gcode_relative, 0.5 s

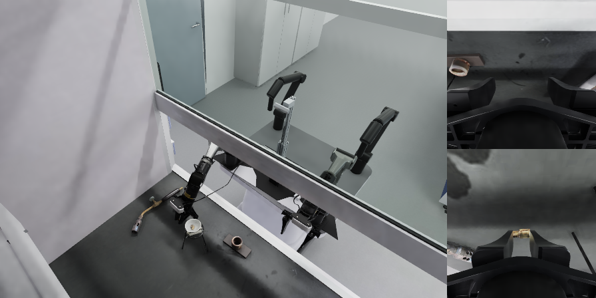R 535 -141 51, 57 -1 -82, 2 100 0, 22. L 307 312 153, 58 2 -81, -4 100 0, 83. Camera 889 480 1155, -53 -50 -69, -69 73 0

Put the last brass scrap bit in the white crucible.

T1 G91 G1 X-32.0 Y6.4 Z40.8 A2.1 B-6.9 C6.4 S15.9
T2 G91 G1 X0.0 Y0.0 Z0.0 A0.0 B0.0 C0.0 S83.2
